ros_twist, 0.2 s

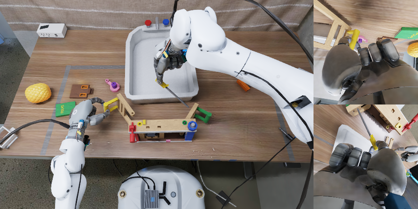R 560 2 245, -46 1 -89, -89 1 46, 14, tips -45 -150 231, -44 -170 231, -20 -142 134, 1 -143 131, 21 -149 123. L 534 224 87, 37 -44 -82, 81 58 6, 15, tips -62 153 217, -62 178 218, -32 149 122, -11 150 120, 9 156 112. Camera 158 9 845, 46 1 -89, -1 -100 -1

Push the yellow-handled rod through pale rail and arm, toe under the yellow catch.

right_twist: {linear: {x: -0.012, y: 0.082, z: -0.051}, angular: {x: 0.20, y: 0.13, z: -0.06}}
right_gripper: {position: 0.000}
right_thumb: {thumb_x: 0.000, thumb_y: 0.000, thumb_z: 0.000}
right_index: {index_x: 0.000, index_y: 0.000, index_z: 0.000}
right_middle: {middle_x: 0.000, middle_y: 0.000, middle_z: 0.000}
right_ring: {ring_x: 0.000, ring_y: 0.000, ring_z: 0.000}
right_little: {little_x: 0.000, little_y: 0.000, little_z: 0.000}
left_twist: {linear: {x: -0.026, y: -0.054, z: -0.020}, angular: {x: -0.25, y: -0.08, z: 0.11}}
left_gripper: {position: 0.000}
left_thumb: {thumb_x: 0.000, thumb_y: 0.000, thumb_z: 0.000}
left_index: {index_x: 0.000, index_y: 0.000, index_z: 0.000}
left_middle: {middle_x: 0.000, middle_y: 0.000, middle_z: 0.000}
left_ring: {ring_x: 0.000, ring_y: 0.000, ring_z: 0.000}
left_little: {little_x: 0.000, little_y: 0.000, little_z: 0.000}
